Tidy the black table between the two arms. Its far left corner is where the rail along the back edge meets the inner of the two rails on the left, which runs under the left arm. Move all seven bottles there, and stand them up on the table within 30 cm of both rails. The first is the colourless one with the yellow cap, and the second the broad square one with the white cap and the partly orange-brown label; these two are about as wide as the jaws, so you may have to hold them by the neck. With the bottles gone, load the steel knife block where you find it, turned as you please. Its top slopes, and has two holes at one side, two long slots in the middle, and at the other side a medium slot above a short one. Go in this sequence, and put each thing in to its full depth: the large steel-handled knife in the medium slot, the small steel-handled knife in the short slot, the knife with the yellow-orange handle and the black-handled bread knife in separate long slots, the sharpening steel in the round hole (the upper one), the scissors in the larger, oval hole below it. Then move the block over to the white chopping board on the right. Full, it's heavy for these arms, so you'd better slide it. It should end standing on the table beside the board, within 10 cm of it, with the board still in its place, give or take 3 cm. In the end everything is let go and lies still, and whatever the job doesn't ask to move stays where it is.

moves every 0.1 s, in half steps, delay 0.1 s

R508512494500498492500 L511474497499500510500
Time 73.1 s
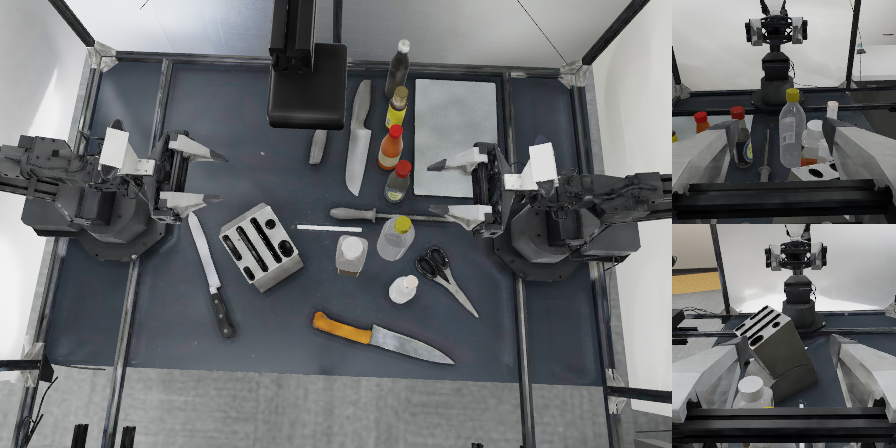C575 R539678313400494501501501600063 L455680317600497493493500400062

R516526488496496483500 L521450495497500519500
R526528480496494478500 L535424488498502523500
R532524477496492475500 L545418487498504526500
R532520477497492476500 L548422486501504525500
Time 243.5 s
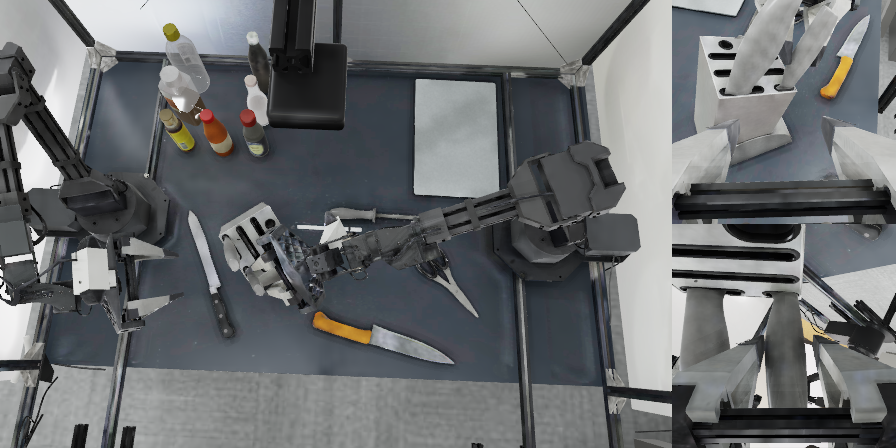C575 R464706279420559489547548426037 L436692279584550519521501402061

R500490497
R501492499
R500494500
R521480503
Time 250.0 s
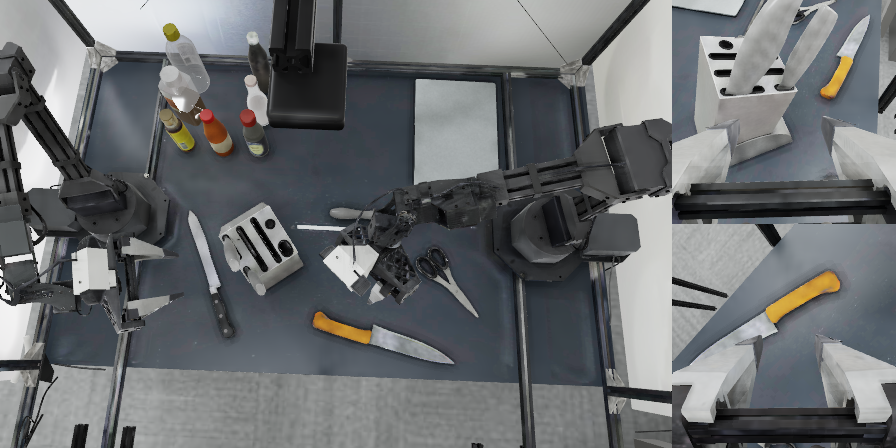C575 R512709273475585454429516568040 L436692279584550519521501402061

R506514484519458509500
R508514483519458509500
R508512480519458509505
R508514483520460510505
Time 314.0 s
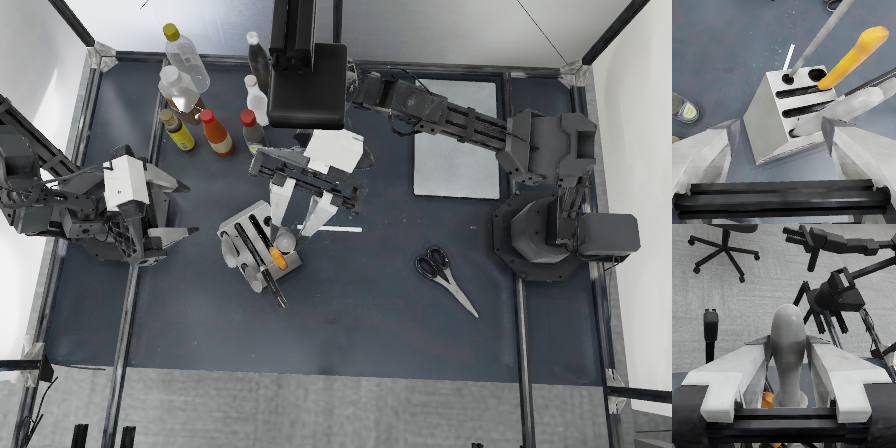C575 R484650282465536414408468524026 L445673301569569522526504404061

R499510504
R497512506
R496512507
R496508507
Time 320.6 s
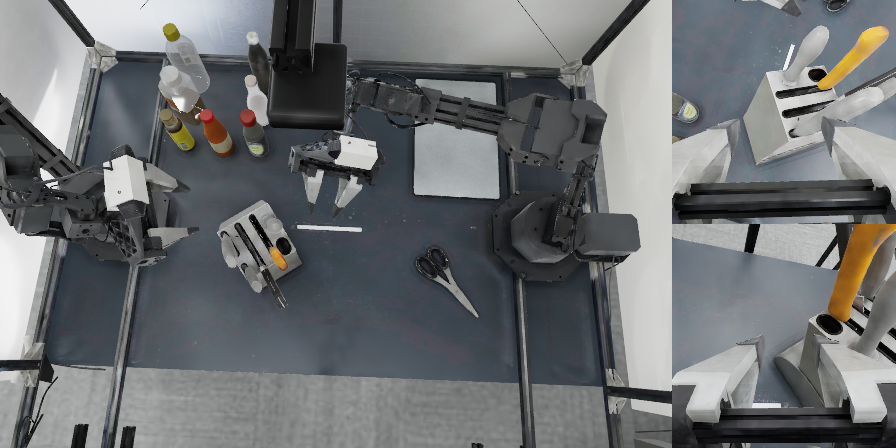C575 R496699306478559422406467502037 L445673301569569522526504404061

R570536480528484502500
R571538481528484502494
R571542481530484500494
R574544481530484500500
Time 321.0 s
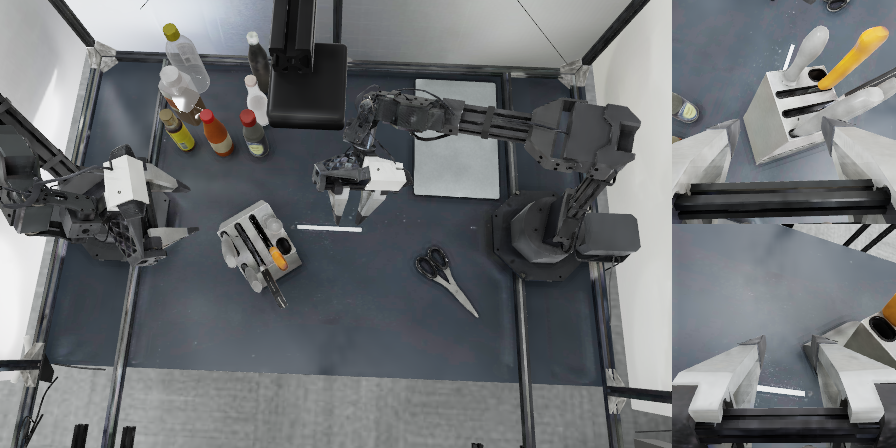C575 R508706304484571432406467488033 L445673301569569522526504404061

R552530485518488501500
R552530488520488502495
R562538489524488500495
R573544485528484502500
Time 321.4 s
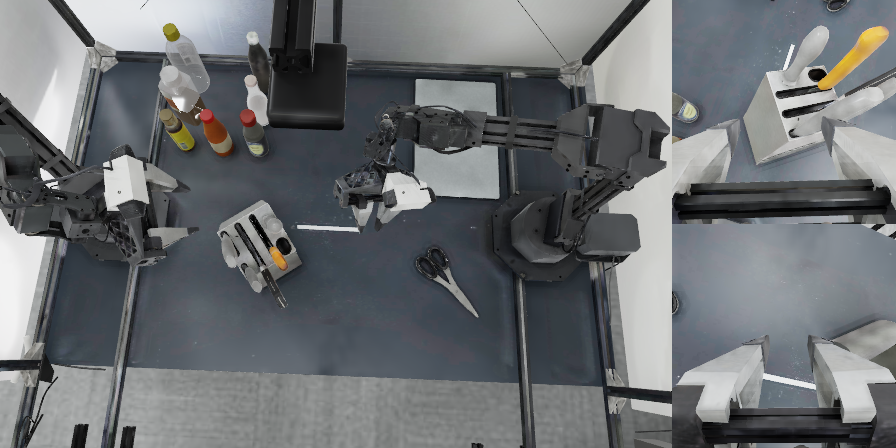C575 R518712303487580441407469478028 L445673301569569522526504404061

R550532486518488501500
R550534489520486499500
R560542490527486497500
R563544487528484499500
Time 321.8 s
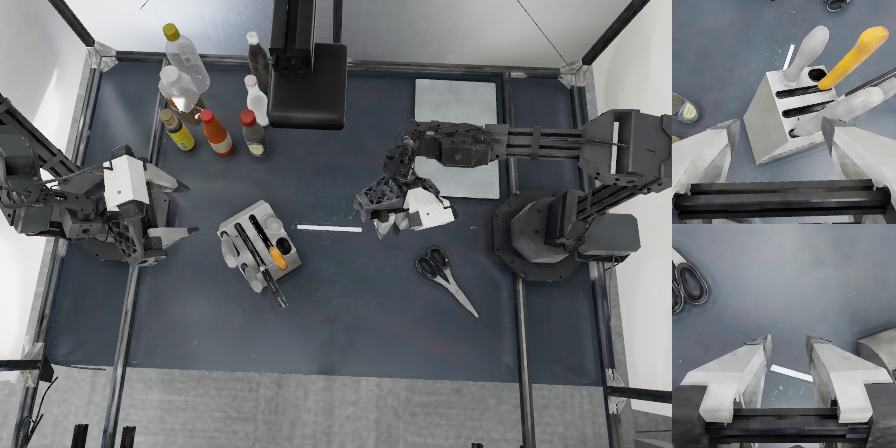C575 R527717302490587452409472468027 L445673301569569522526504404061

R567546486532484497500
R572550490535482494500
R556542492528484496500
R558542493531484496500
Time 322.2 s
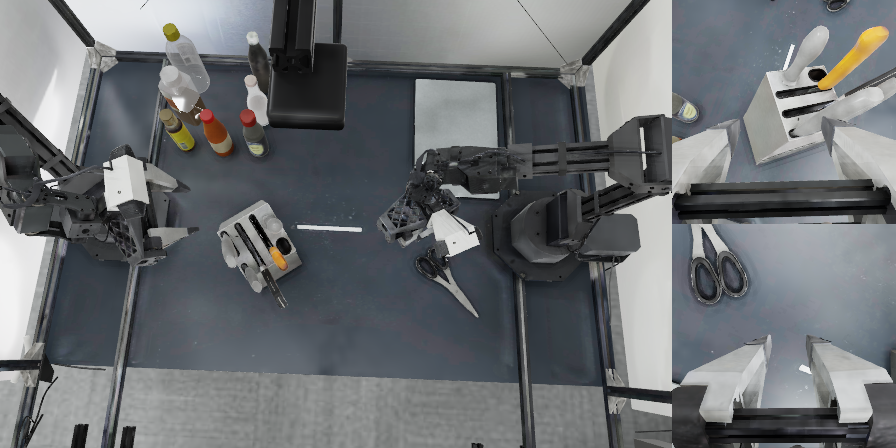C575 R538724300494595468413480456027 L445673301569569522526504404061

R564548496535484494500
R549538493528486496500
R545538495525484496500
R545536498525486496500
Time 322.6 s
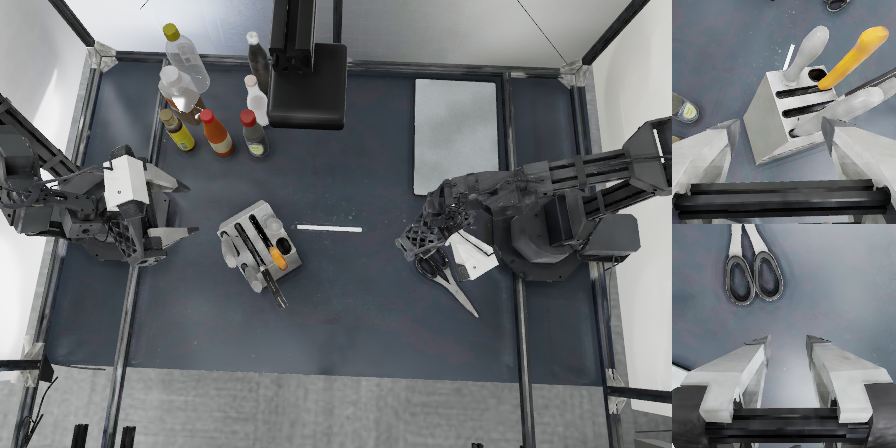C575 R547730298497599484416489447027 L445673301569569522526504404061

R545536495525486496500
R532528497520488496500
R521530500513492495500
R514532502508494497500
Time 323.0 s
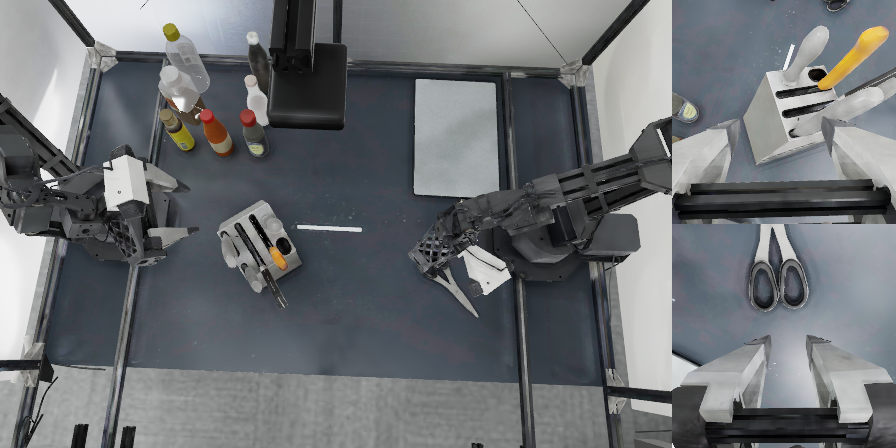C575 R553734298499600496419496442027 L445673301569569522526504404061

R511534502507496495500
R510532501505496494500
R510530501504496496500
R510528501504496496500
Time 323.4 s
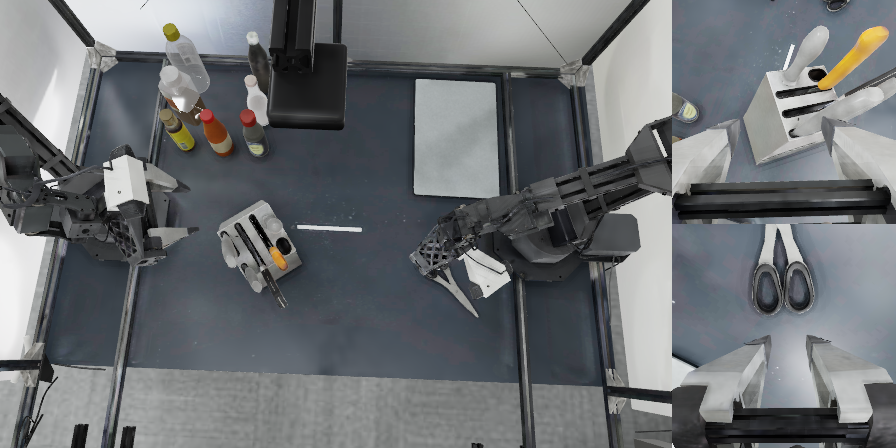C575 R554737298499600498419497441027 L445673301569569522526504404061

R511530499506496497500
R511528499507494495500
R510522501504496496500
R507516501504496496500
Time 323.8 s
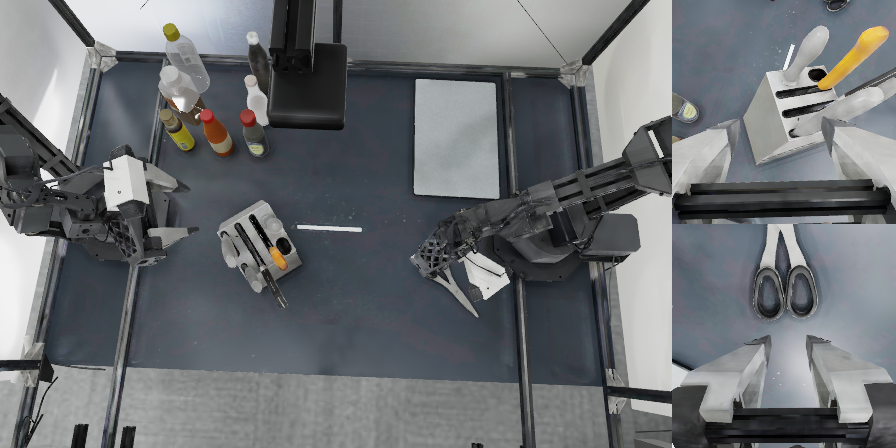C575 R554740298498600499420498441027 L445673301569569522526504404061

R507512501504496496500
R507512501503496494500
R508512500503496494500
R507512501503496494500
R506508500
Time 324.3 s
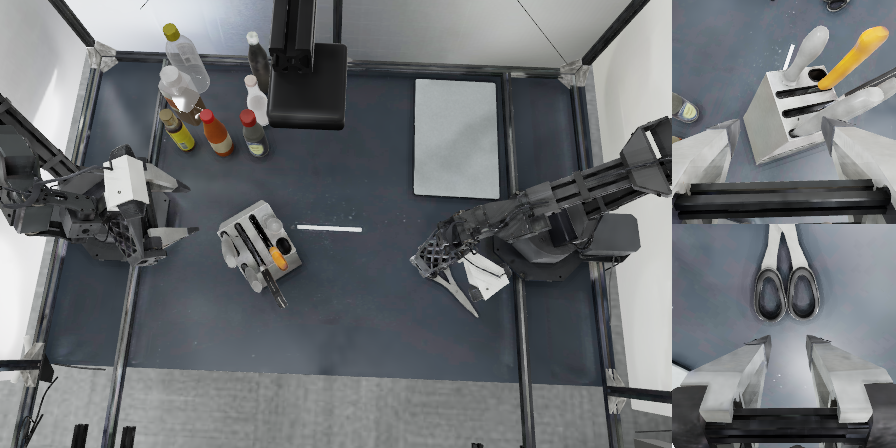C575 R555741298499600500420499440027 L445673301569569522526504404061

R503504500
hold
hold
hold
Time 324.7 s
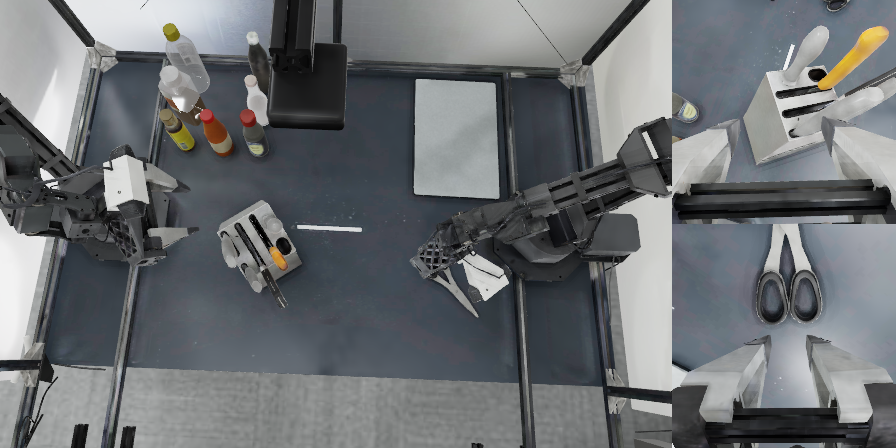C575 R555742298500600500420500440027 L445673301569569522526504404061

hold
R501506501
R500512500
R500516500
R499518501
R500518500500498503500
R501518501
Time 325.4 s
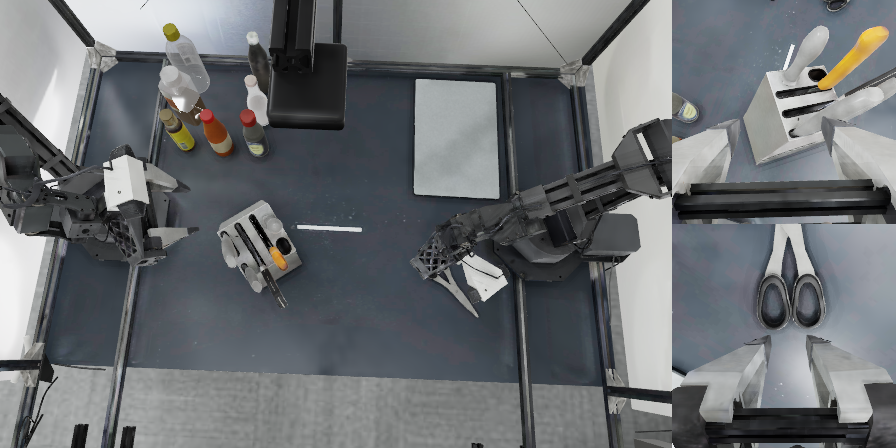C575 R555744298501600500421501439027 L445673301569569522526504404061

R500516500
R500518500
R500518500
R500518500500498500500
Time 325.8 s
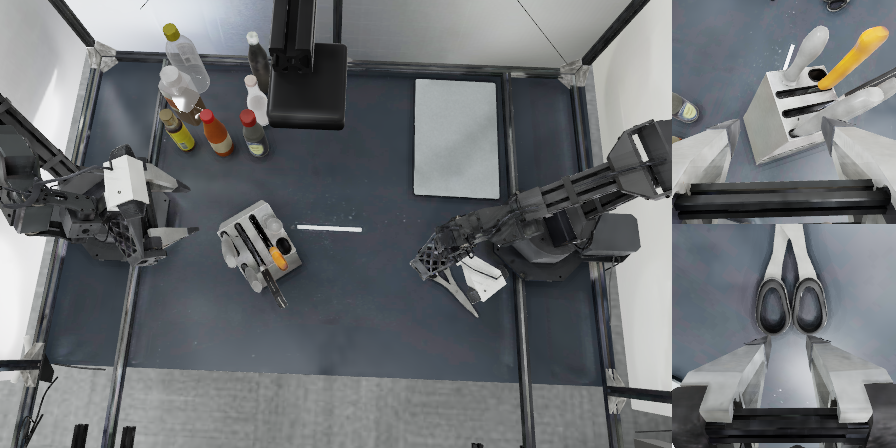C575 R555747298500600500421500438027 L445673301569569522526504404061

R499516499
R500516500
R500518500
R500518500
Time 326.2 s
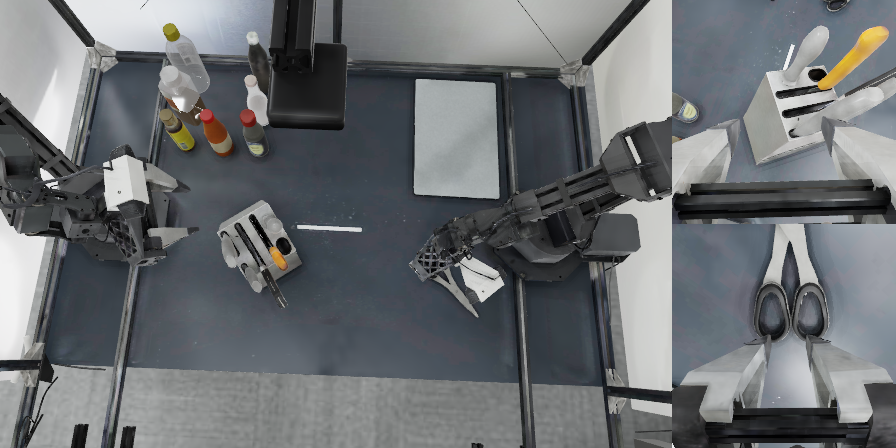C575 R555750298501600500422501438027 L445673301569569522526504404061

R500518500
R500518500500498500500
R500518500
R500514500
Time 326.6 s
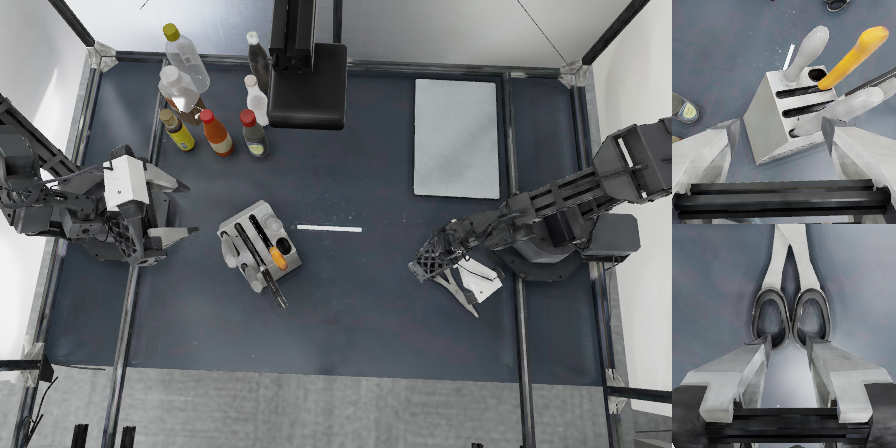C575 R555753298501600500422501437027 L445673301569569522526504404061

R501514501
R501516501
R500516500
R500516500
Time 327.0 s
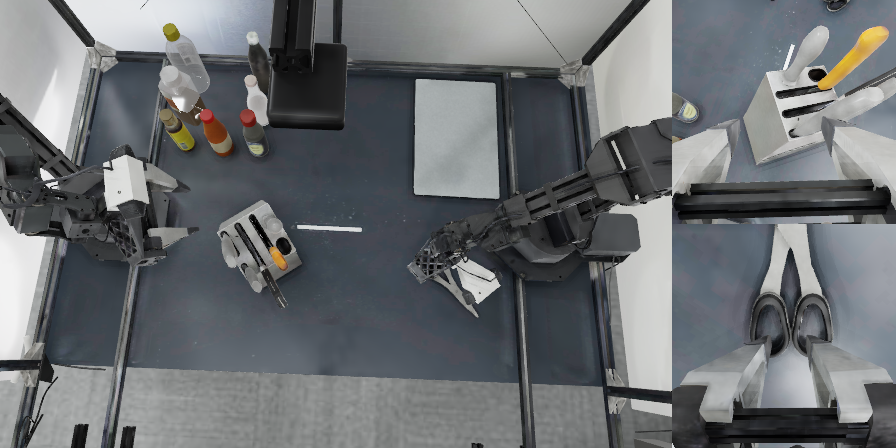C575 R555756298501600501422501437027 L445673301569569522526504404061

R499512501
R501510501
R500510500
R501512501
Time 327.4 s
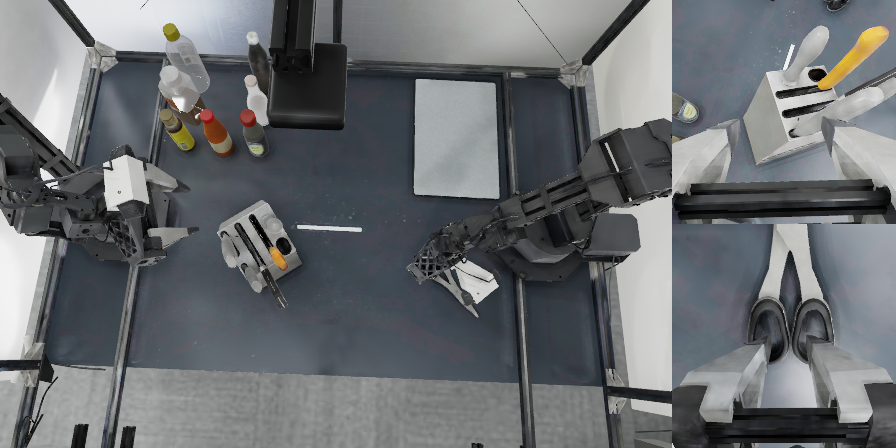C575 R555758298501600500422501437027 L445673301569569522526504404061

R501514501
R500508500
R501504501
hold
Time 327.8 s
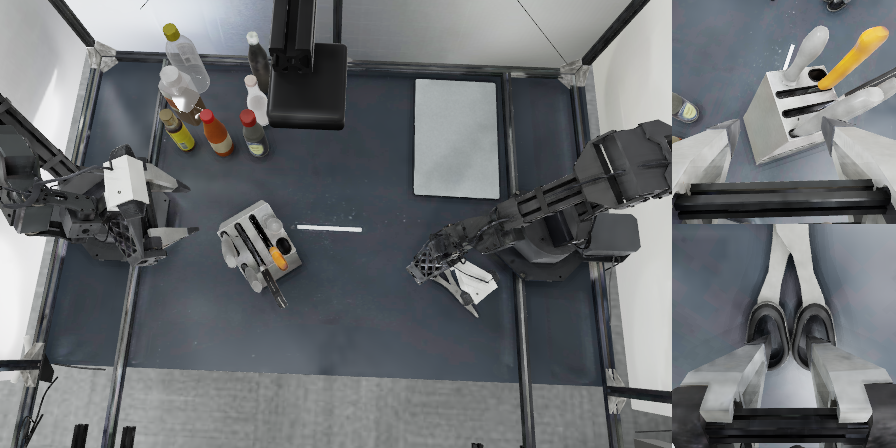C575 R555760298501600500423501437026 L445673301569569522526504404061

R500500500
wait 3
R500500500500500500474
R499500501500500500474
R500500500500500500485
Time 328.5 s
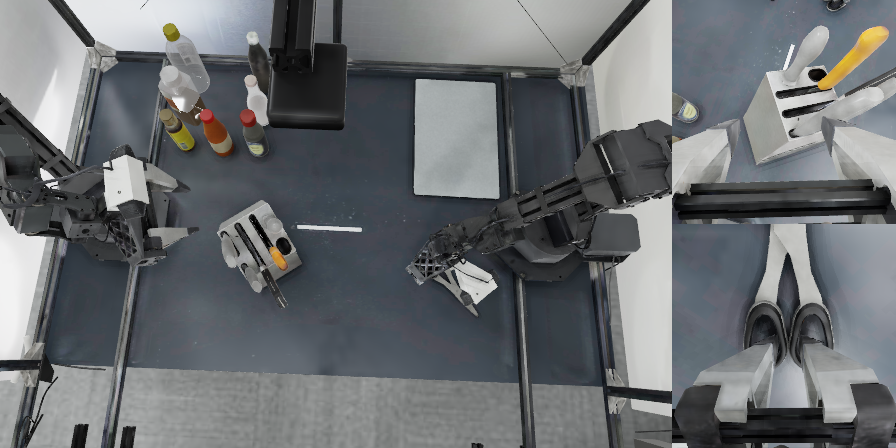C575 R555760298500600500423501437016 L445673301569569522526504404061

R500500500500500500485
R500500500500500500485
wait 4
R500476500
R500452500
R494434497496508496490
R484426494491516492490
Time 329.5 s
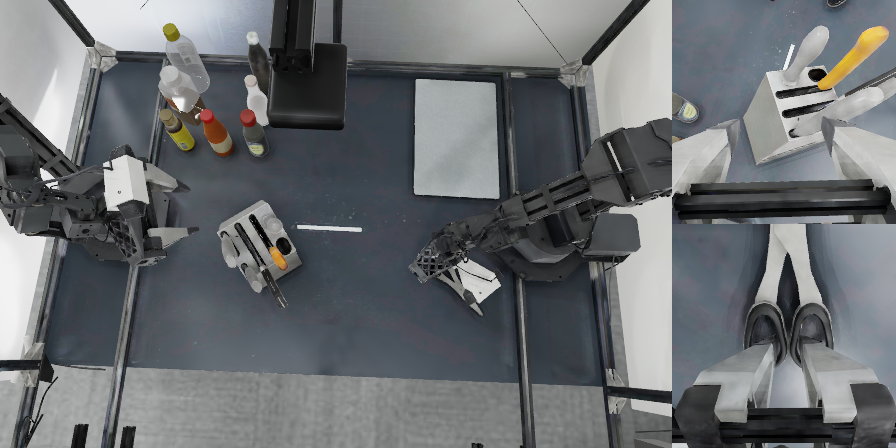C575 R557756298503600501422503437016 L445673301569569522526504404061

R480434492487526485490
R478440494485534481490
R481460494490524488490
R484478496494512495490
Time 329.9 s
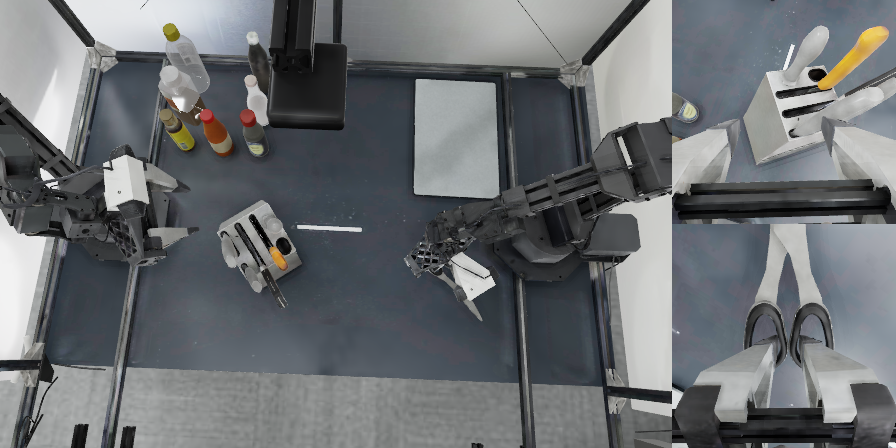C575 R556747297513599494415508448016 L445673301569569522526504404061

R486488498
R486490498
R487490499
R487490499
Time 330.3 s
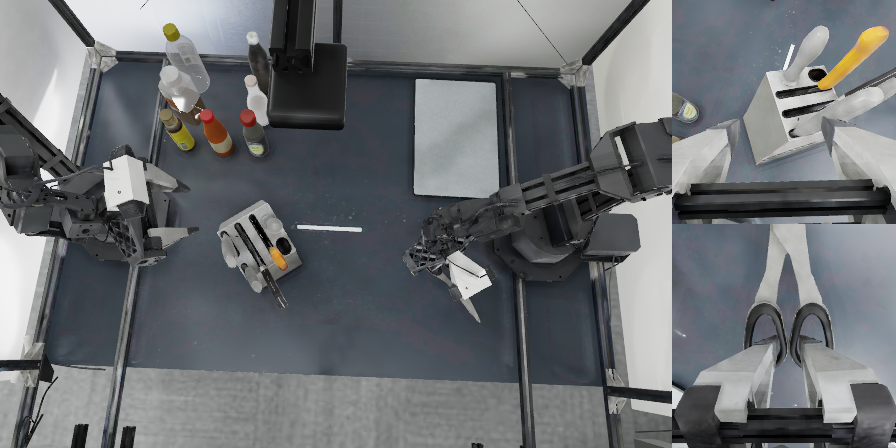C575 R556746297515599492414510450016 L445673301569569522526504404061

R490492499
R493496499
R497496500
hold
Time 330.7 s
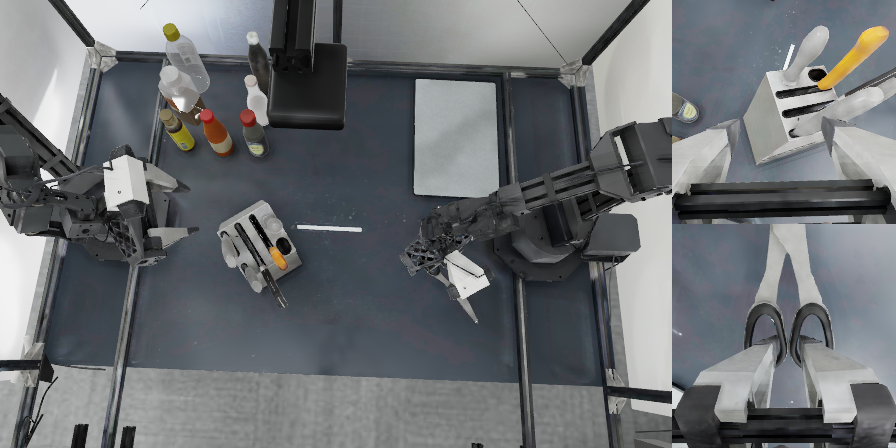C575 R554745296514599492414508450016 L445673301569569522526504404061

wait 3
R497486497495512490490
R495472493491524481490
R493464493486532474490
R494462492484534470490
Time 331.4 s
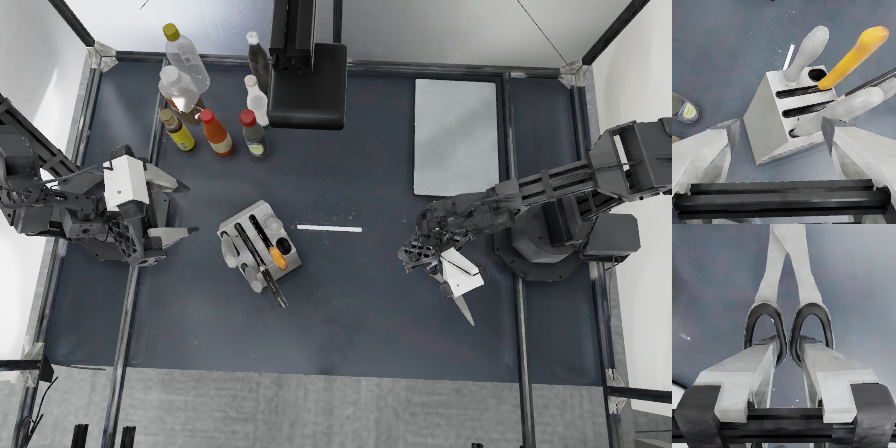C575 R554741296519597487410512458016 L445673301569569522526504404061

R492462490484534470490
R494460489484534470490
R494460489483534471490
R492460490483534471490
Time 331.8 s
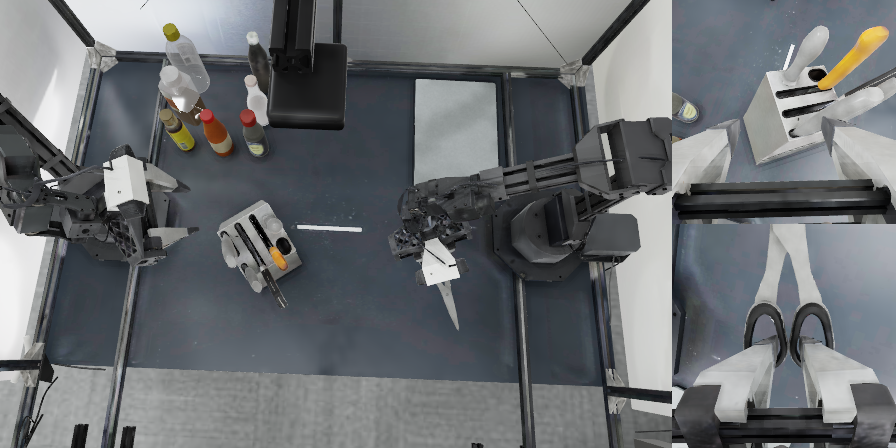C575 R552734295531591473406525477016 L445673301569569522526504404061

R491460489483534471490
R492460488484534470490
R490458488485534472490
R491458489483532471490
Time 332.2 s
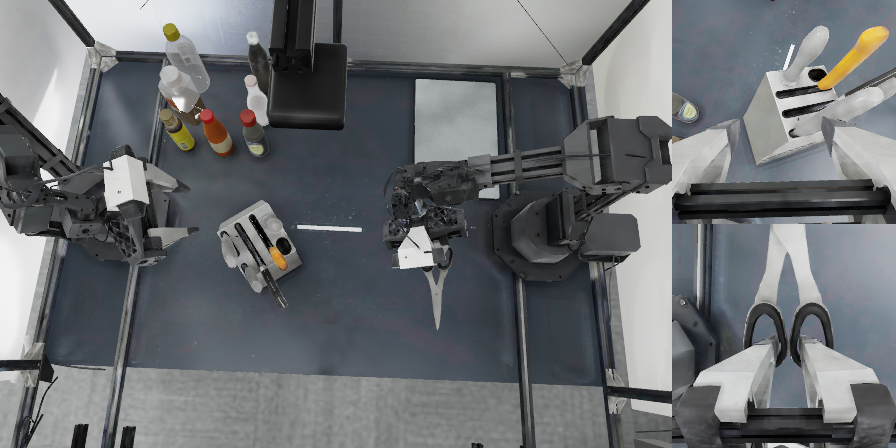C575 R551727293539582457409540495016 L445673301569569522526504404061

R491458489482532473490
R491458489483534471490
R490456488483534471490
R490456488482534473490
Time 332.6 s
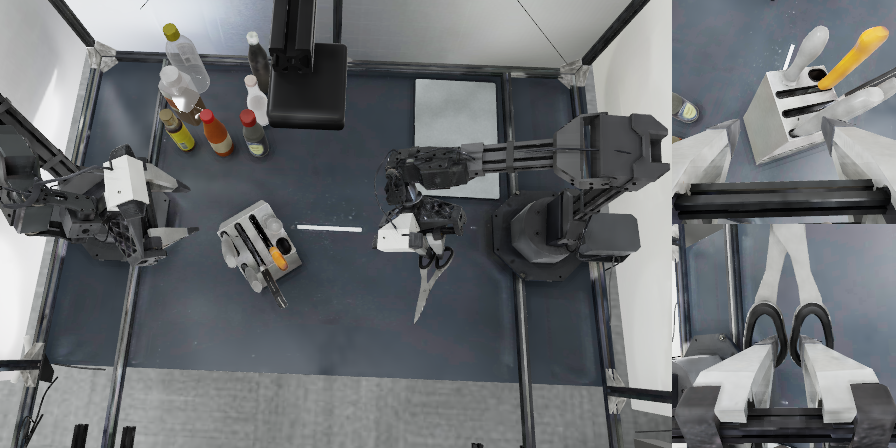C575 R550720292541570442418556510016 L445673301569569522526504404061

R490456488482534473490
R488456489482532475490
R487456488480532474490
R487456488482532473490
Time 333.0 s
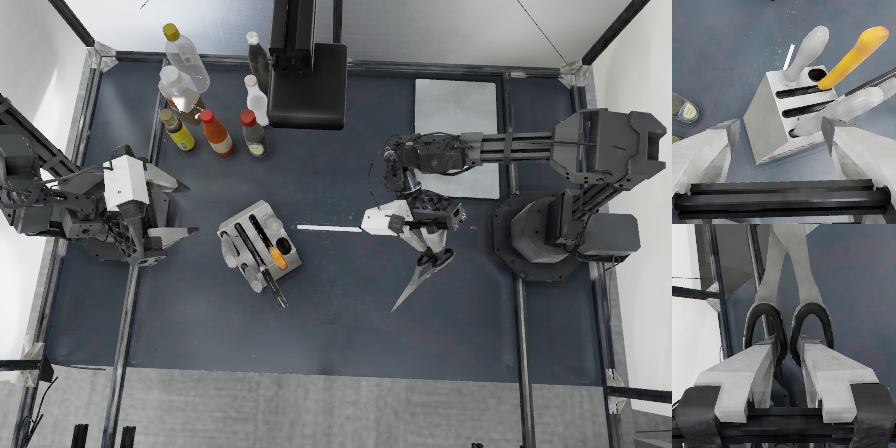C575 R548713290538558428432570521016 L445673301569569522526504404061

R487456488482534473490
R488456489482534475490
R491456489482534475490
R494452489482534475490
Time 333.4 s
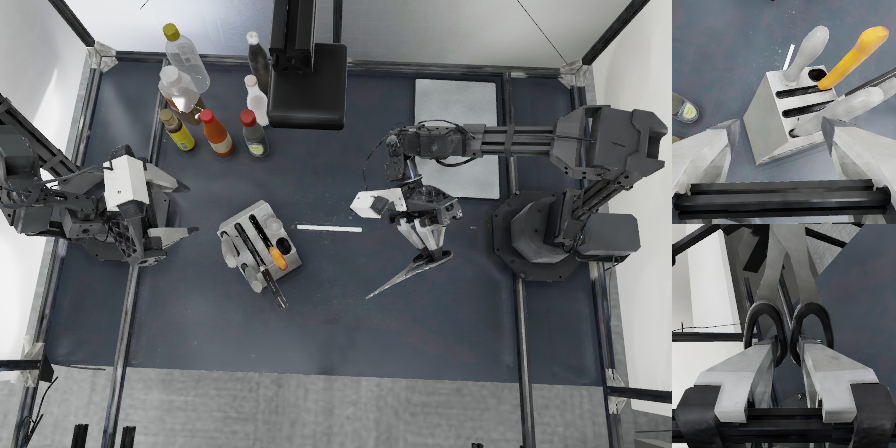C575 R545705288530545416451583527016 L445673301569569522526504404061

R494452486482534475490
R492452488482534475490
R492454488482534475490
R494454489482534475490
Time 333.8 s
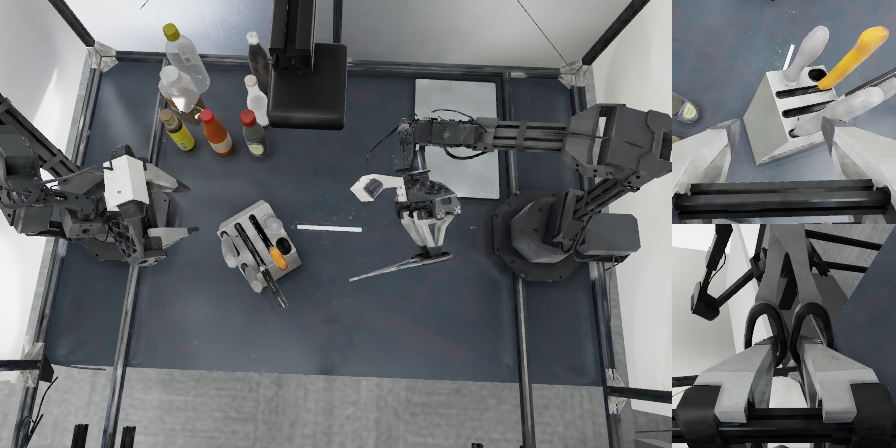C575 R543698287517533407472592528016 L445673301569569522526504404061

R492454488482534475490
R491454489481534477490
R491456489482536475490
R488458489483536477490
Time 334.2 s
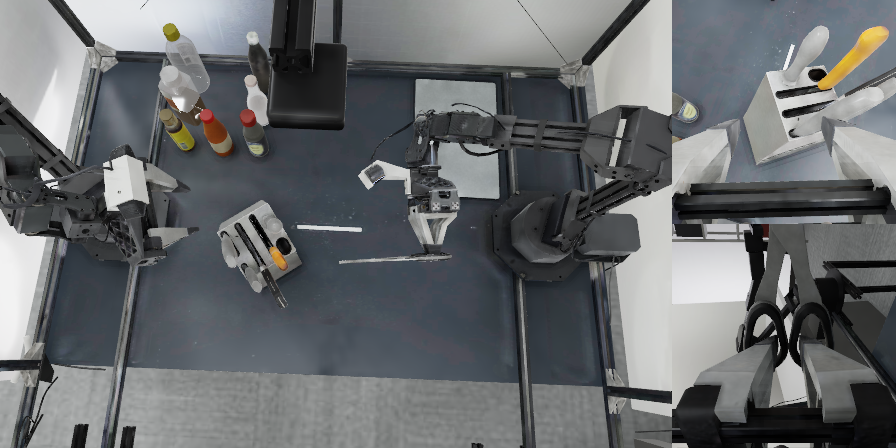C575 R542691286504524403491597524016 L445673301569569522526504404061

R483462489483536477490
R478466488483534477490
R473472489485534475490
R468478490483536474490
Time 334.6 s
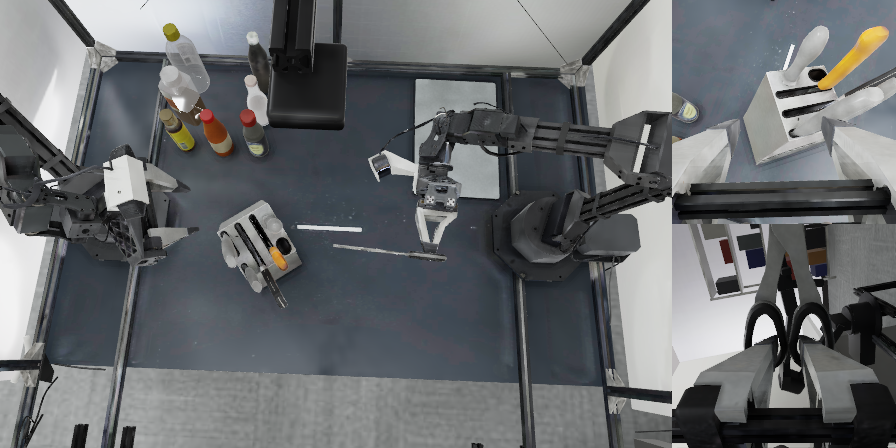C575 R539684284486517402512598515016 L445673301569569522526504404061

R460484488485536475490
R457488485485534475490
R451494482486532474490
R447498481486532474490
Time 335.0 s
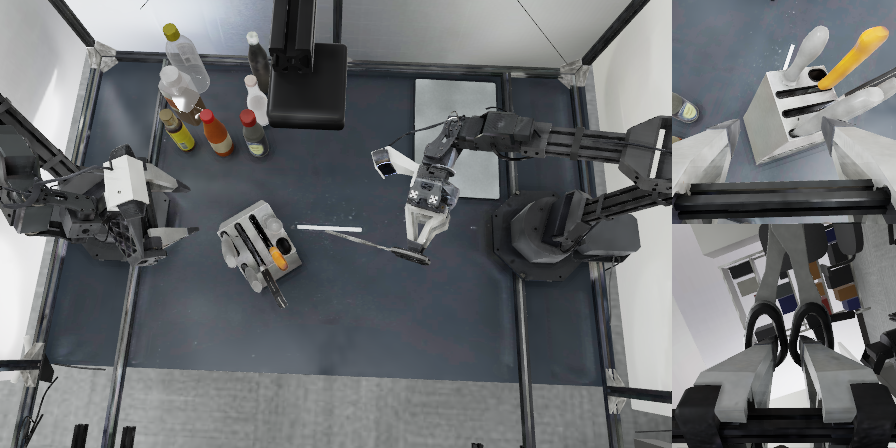C575 R532681283466513407531595502016 L445673301569569522526504404061

R444498481486534474490
R444502481485534472490
R443496483483532474490
R441494484482532475490
